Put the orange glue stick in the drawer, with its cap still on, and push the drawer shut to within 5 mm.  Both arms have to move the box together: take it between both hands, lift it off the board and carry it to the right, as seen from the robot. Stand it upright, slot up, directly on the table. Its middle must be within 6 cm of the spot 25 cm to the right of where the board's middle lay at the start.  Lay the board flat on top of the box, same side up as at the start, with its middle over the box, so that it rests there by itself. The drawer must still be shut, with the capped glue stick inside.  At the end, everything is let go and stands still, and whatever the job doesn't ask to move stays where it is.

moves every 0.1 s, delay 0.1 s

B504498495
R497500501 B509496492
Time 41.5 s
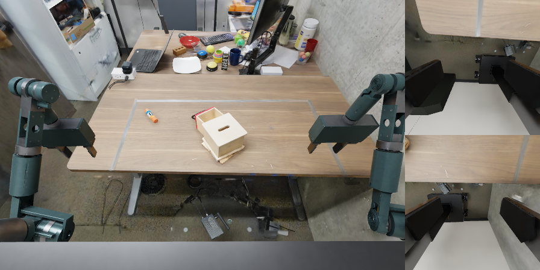C553 R604644345503600503600497500080e614629283 L391647341500600498600500504080e388631280 E500552

R496500501 B513494489
R498500501 B516492487
B517491486
B517491485
B517491485
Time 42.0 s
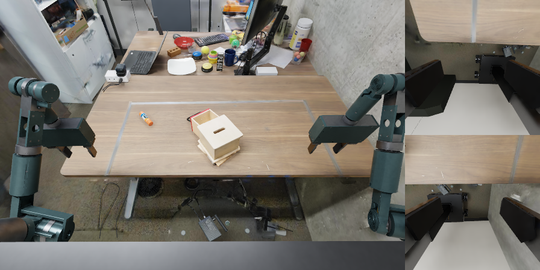C552 R611641341503600503600497499080e619626278 L398644338500600498600500503080e393628276 E500552

B517491486
B517491486
B517491486
B517491486
B517491485
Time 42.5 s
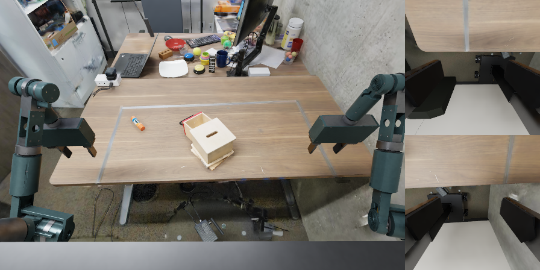C553 R609641342503600503600497499080e618626279 L396643338500600498600500504080e392627276 E500552

B517491485
B517491485
B517491486
B517491486
B516491486
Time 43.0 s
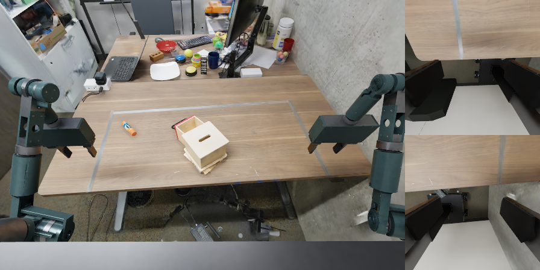C552 R606641341503600503600497498080e614627278 L393644339500600498600500503080e388628277 E500552

B516491486
B516491486
B517491486
B517491485
B517491485
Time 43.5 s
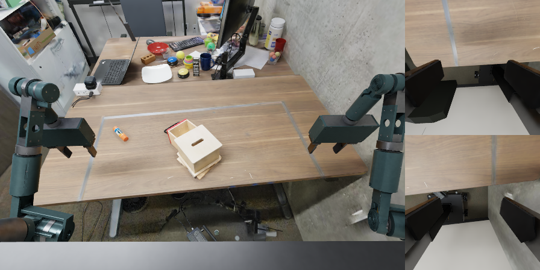C552 R610643345503600503600497499080e618628282 L397646343500600498600500503080e393630281 E500552

B517491486
B517491485
B517491486
B517491486
B517491486
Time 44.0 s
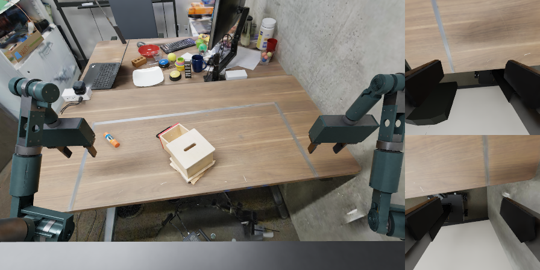C553 R610643344503600503600497498080e618628281 L397646342500600498600500503080e393630280 E500552

B517491485
B517491485
B517491485
B517491485
B517491486
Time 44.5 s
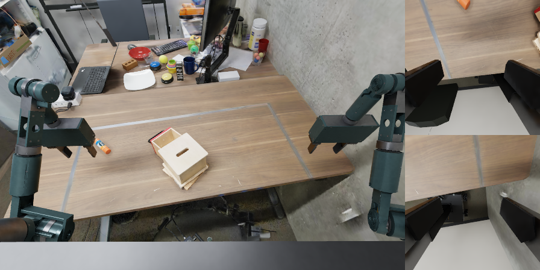C552 R607643344503600503600497499080e616628281 L394646342500600498600500503080e390630280 E500552

B517491486
B517492486
B517492486
B517492485
B517491486
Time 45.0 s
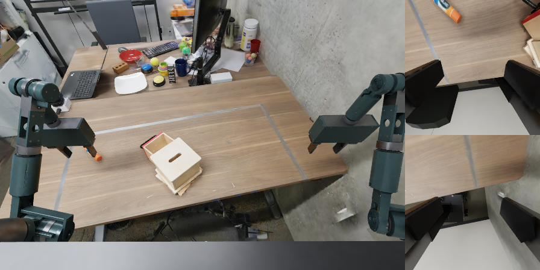C552 R612641346503600503600497498080e620626283 L399644345500600498600500503080e394628283 E500552

B517491485
B517491485
B517491485
B517491485
B517491486
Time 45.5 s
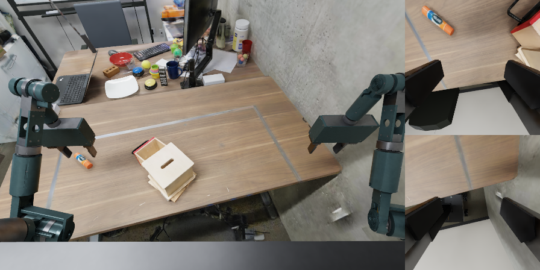C552 R607642341503600503600497497080e615627278 L394644341500600498600500502080e389628279 E500552

B517491486
B513494490
B509496494
B504498496
hold
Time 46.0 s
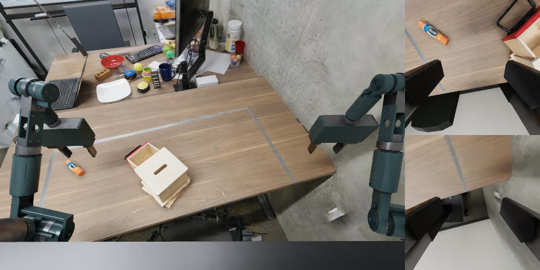C553 R607647340503600503600497498080e615632277 L394650339500600498600500503080e389634277 E500552

hold
hold
hold
L498503502501498501500e499501498
L493512506502491502500e498503493
L486523511504482503500e496506487
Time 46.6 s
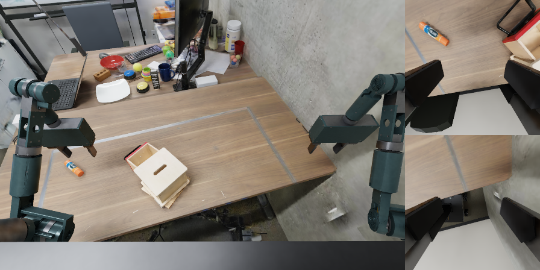C553 R607647340503600503600497498080e615632277 L393652340499600500600501509080e389635274 E500552

L478533514507476506500e494509480
L470539515509473508500e493511475
L463543514510472509500e492511472
L458544511511472510500e492510470
L456541508513474510500e492509469
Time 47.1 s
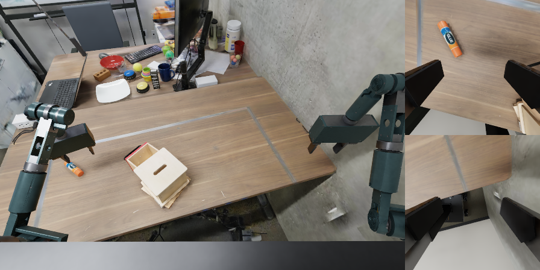C553 R607647340503600503600497498080e615632277 L375672350480597515580508559080e385639263 E500552

L457536505514477509500e492507470
L461531502512482508500e492506472
L468525501510487507500e493504478
L478518499508491506500e495503482
L487510498505495503500e497501489
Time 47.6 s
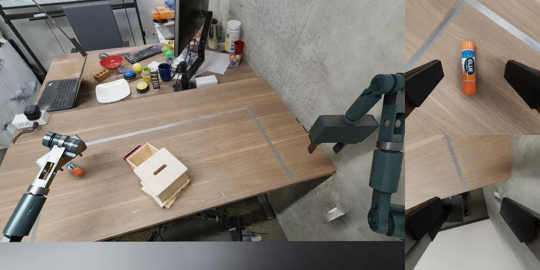C553 R607647340503600503600497498080e615632277 L356687352459587527556501583080e382642251 E500552

L495504498e499500495
hold
hold
hold
hold
L505499497500500500488
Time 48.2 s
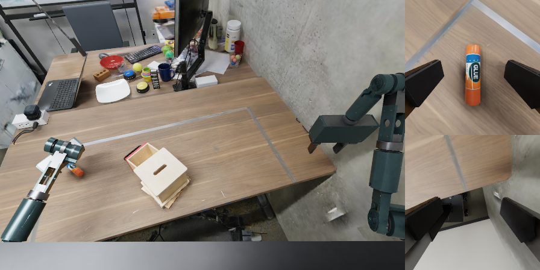C553 R607647340503600503600497498080e615632277 L355688352458587527555501583080e382643248 E500552

L510498493500500500488
L508499495
L507502496500501500488
L507503495500501500489
L505507496500500500491
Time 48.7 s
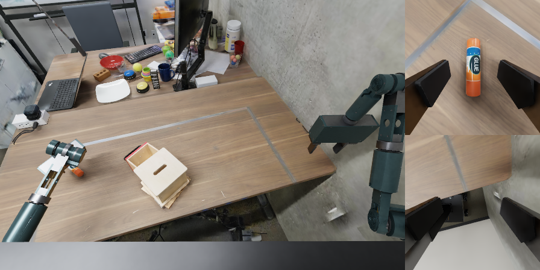C553 R607647340503600503600497498080e615632277 L358688349458587528556500583059e383643246 E500552

L502510499500500500493
L501511499500500500494
L500511499
L500511499
L500511500
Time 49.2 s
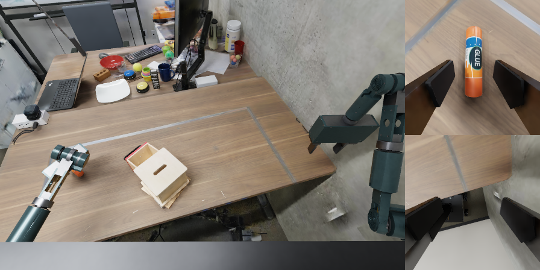C553 R607647340503600503600497498080e615632277 L359693349458586528556500583050e383644244 E500552

L500511500
L500510499
L500505500
L501501500499500500466
L500500500500500500466
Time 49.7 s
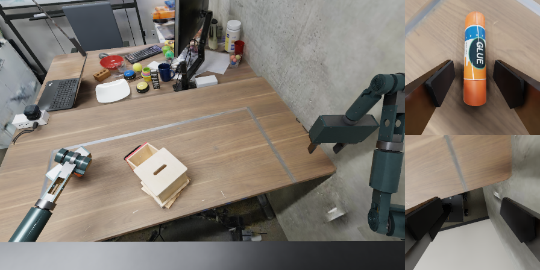C553 R607647340503600503600497498080e615632277 L359698348458587527556501583028e384644243 E500552

L500500501500500500487
L500500500500500500490
L500500500500501500490
L500500500500500500490
L500494500
L500488500
L500486500
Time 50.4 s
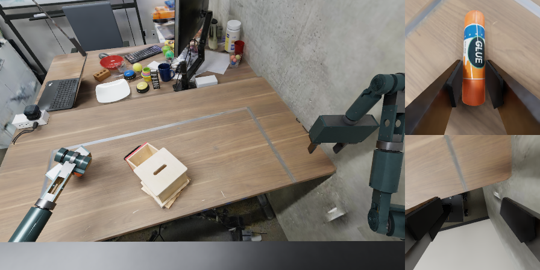C553 R607647340503600503600497498080e615632277 L359696348458587527555500583026e384644243 E500552

L500486501
L500492501
L500492501
L500488500
L500491501
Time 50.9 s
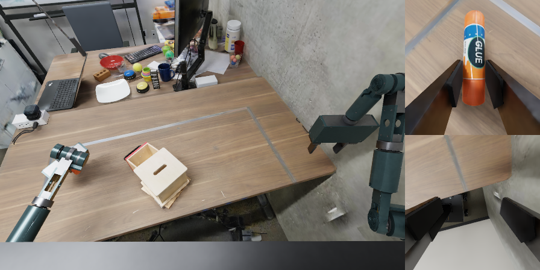C553 R607647340503600503600497498080e615632277 L359690348459587527555500583026e384644244 E500552

L500497501
hold
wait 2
L501500500499501500490e500500501
L503501501498503500490e500500502
L505500503498504499490e499499503
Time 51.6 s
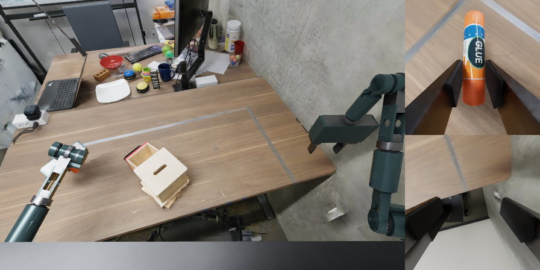C553 R607647340503600503600497498080e615632277 L360689349459587527557501582026e383644245 E500552

L507500503497506499490e499499505
L509501504495509499490e500499507
L512501506494511498490e500498510
L513500507494513498490e500498511
L515499507493515498490e500498512
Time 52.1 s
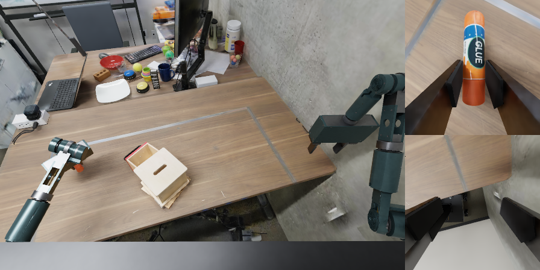C553 R607647340503600503600497498080e615632277 L365689351467591526571506570026e383643249 E500552

L518499508492517498490e500497514
L520498509493518497490e500496515
L521497509493520497490e500496515
L522496509493522497490e500495516
L523494509493523496490e499495517
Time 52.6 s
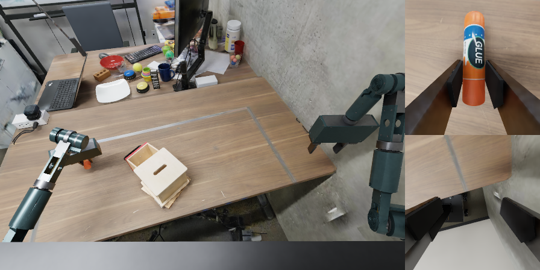C553 R607647340503600503600497498080e615632277 L376688355481596522592510538026e383641257 E500552

L524492509493524496490e499494518
L525490509494526496490e500493519
L526490508495527495490e500493518
L527488508496528495490e500493518
L526486507497529495490e500492519
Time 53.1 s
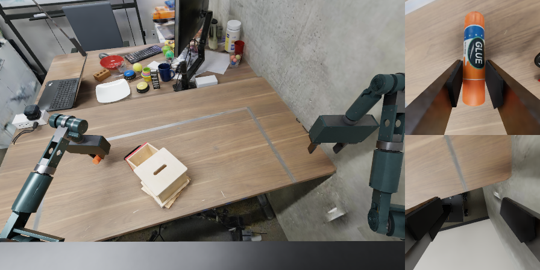C553 R607647340503600503600497498080e615632277 L391684359499599516599503486026e383637266 E500552

L526485506497529495490e499491519
L526484506498529495490e499490519
L525482506499529494490e500490518
L524481504500529494490e500490518
L524480503501529494490e499490516
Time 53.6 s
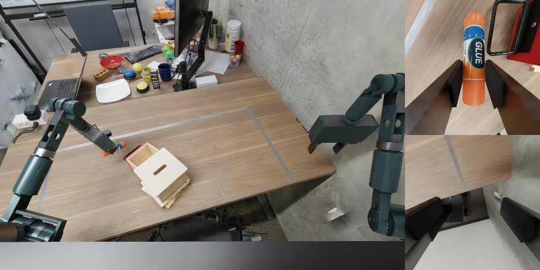C553 R607647340503600503600497498080e615632277 L405675361518598508575492435026e383633276 E500552

L523480503502529494490e500490516
L522479502503528494490e500490515
L520479501503526494490e500490515
L518480500503526494490e500490514
L517480499503525494490e499490514
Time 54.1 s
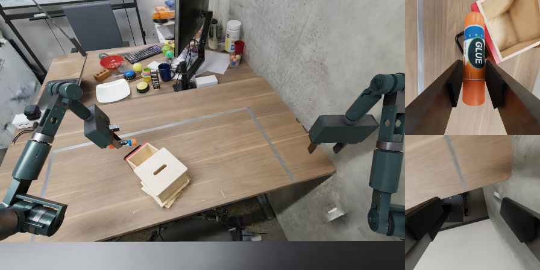C553 R607647340503600503600497498080e615632277 L417664361531595499529490405026e382627284 E500552

L516480499504522494490e499490512
L514481499504520494490e500491511
L512483498503519495490e500492510
L510484499504517495490e500492509
L509486499504515495490e500494507
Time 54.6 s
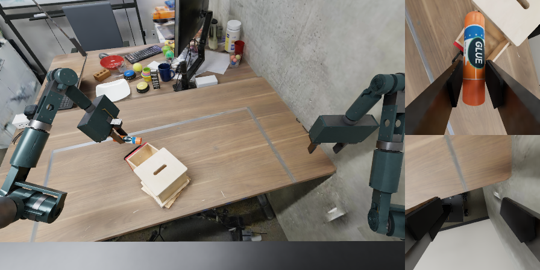C553 R607647340503600503600497498080e615632277 L424655360540591492490496401026e382623290 E500552

L507489498503512496490e500494506
L505491499502509497490e500495505
L504494499501507498490e500496505
L503496499501504499490e500497503
L501498500e500499501
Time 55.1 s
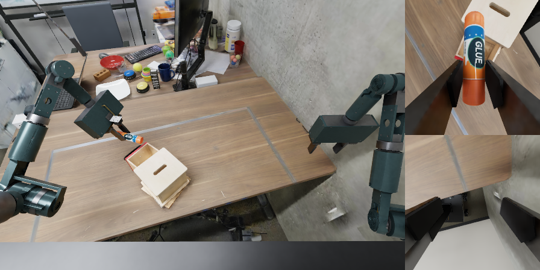C553 R607647340503600503600497498080e615632277 L427651360543590489475500403026e382621292 E500552

hold
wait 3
L501506498500497502490
L502511497500494504490
L502509497500496503490
L502509497501496503490
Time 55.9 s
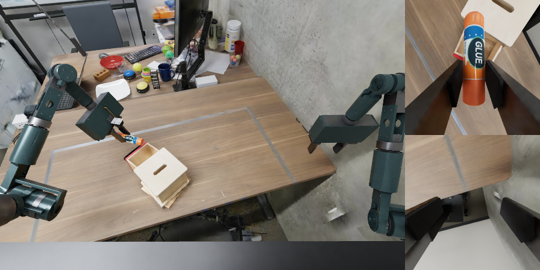C553 R607647340503600503600497498080e615632277 L427653359540591491479500402026e382623290 E500552

L501512496501493505490
L502509496500496503490
L502509497500496503490
L502512497500493504490
L502509496500496503490
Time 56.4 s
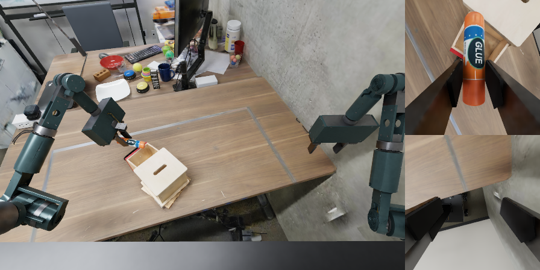C553 R607647340503600503600497498080e615632277 L427659358533594497491500400026e384626286 E500552

L502509496500496503490
L502511497500493504490
L502508497500496503490
L503508497500497503490
L503510496501495504490
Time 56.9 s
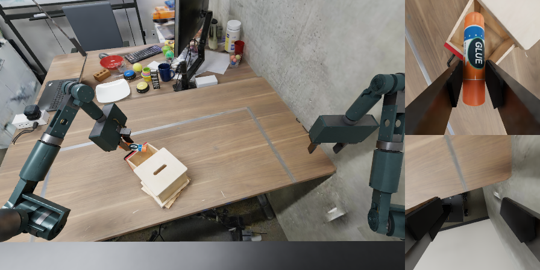C553 R607647340503600503600497498080e615632277 L428664356527596500500500400026e386629283 E500552

L506510495500497504490
L506509495500498505490
L508508495500499505490
L509508494499500505490
L509507494500500505490
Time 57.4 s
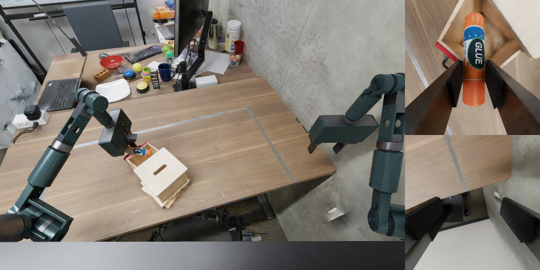C553 R607647340503600503600497498080e615632277 L432668354518598501504501400026e388631281 E500552

L509508494500501505490
L509508494499501505490
L509508494500500505490
L509508494500500504490
L509508494500500504490
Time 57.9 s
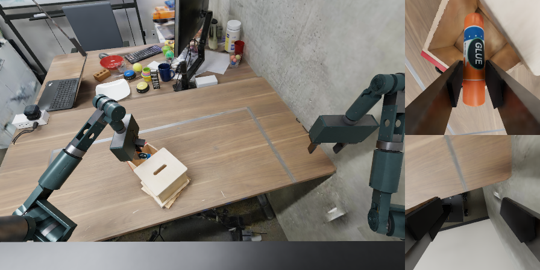C553 R607647340503600503600497498080e615632277 L436673351509600501503501400026e391632281 E500552

L506509497500500501490
L504510498
L502511499500500497490
L502511500500500495490
L501511500500500495490
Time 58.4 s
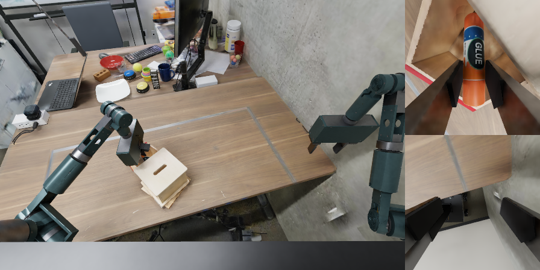C553 R607647340503600503600497498080e615632277 L439678350512599501503501400026e392634279 E500552

L501511500500500495490
L500510500499500495490
L500509500500500495490
L500505500500500497514
L500502499499500500510
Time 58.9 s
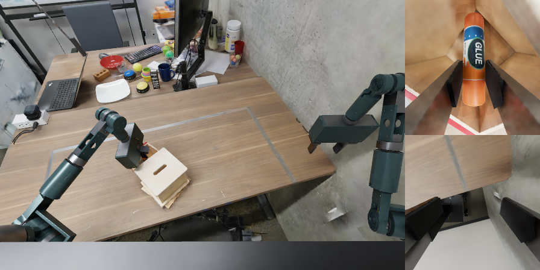C553 R607647340503600503600497498080e615632277 L439683350520598501503500400035e391635276 E500552

hold
hold
hold
hold
L499494501500500499500
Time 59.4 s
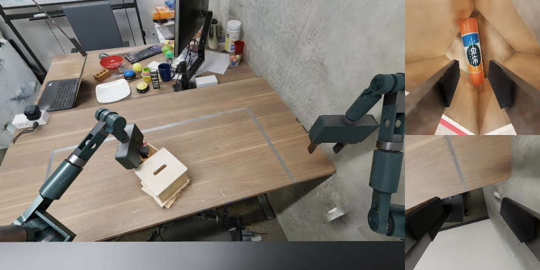C553 R607647340503600503600497498080e615632277 L439683350520598501503500400036e390635276 E500552

L499488501500500498500
L499486502
L498486502501500498500
L499492501
L499493501
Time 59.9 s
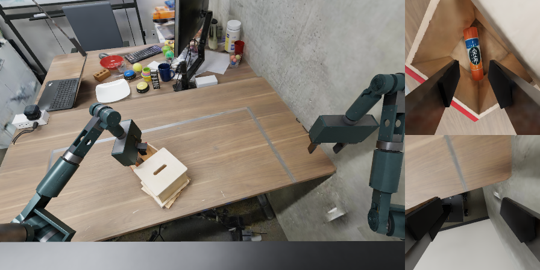C553 R607647340503600503600497498080e615632277 L439677351523597502503501400036e390634277 E500552

L499489501500500498500
L498488503500503497500
L496489504499506498500
L495490505499509497507
L495492506500512497507
